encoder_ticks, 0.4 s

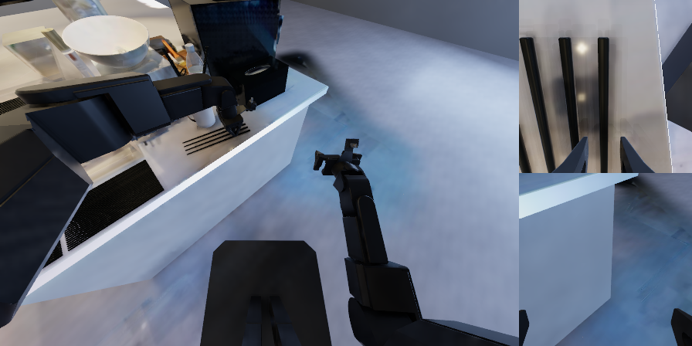R joints 5 5 -2 -106 -6 0 32, 552 -237 15, 94 0 -35, -1 -100 -1, 99. L joints 71 -24 -88 61 72 -22 -74, 653 132 24, 1 -3 -100, -88 -48 1, 22. Torso joints 100. Base. Camera 217 27 451, 50 0 -87, 0 -100 0
2103,2107,2022,841,1979,2050,2411,99,2859,1778,1047,2746,2872,1797,1204,22,100,0,0,2048

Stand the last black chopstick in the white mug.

2103,2107,2022,841,1979,2050,2411,99,2864,1785,1011,2738,2884,1800,1234,23,100,0,0,2048
